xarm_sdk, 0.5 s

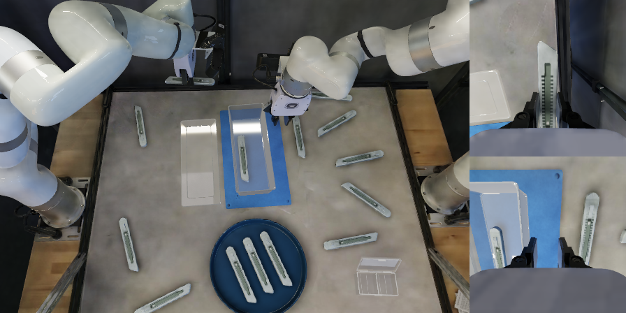R 214 -85 94, 1 12 -99, 5 -99 -12, 26. L 370 185 94, 0 0 -100, 100 -10 0, 22. Camera -323 60 978, 43 -1 -90, -3 -100 -1
right.set_servo_cartesian([213.5, -84.8, 94.1, -173.0, -0.9, 2.9])
right.set_gripper_position(252)
left.set_servo_cartesian([369.7, 185.0, 94.5, -179.9, -0.1, 84.5])
left.set_gripper_position(212)

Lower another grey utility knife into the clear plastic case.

right.set_servo_cartesian([236.9, -148.5, 88.3, -176.0, -0.1, 2.5])
right.set_gripper_position(240)
left.set_gripper_position(1)
